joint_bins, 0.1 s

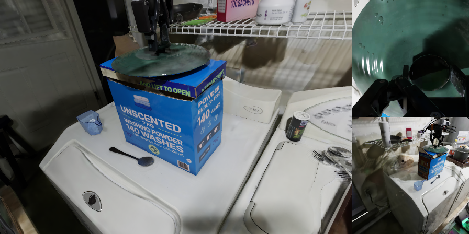R joints 5 0 -22 -99 -1 98 59, 536 -164 325, -3 -1 -100, 96 26 -3, 55. Camera 194 -504 439, 61 55 -57, 63 -78 -9

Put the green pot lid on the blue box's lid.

128 128 128 126 128 130 128 45
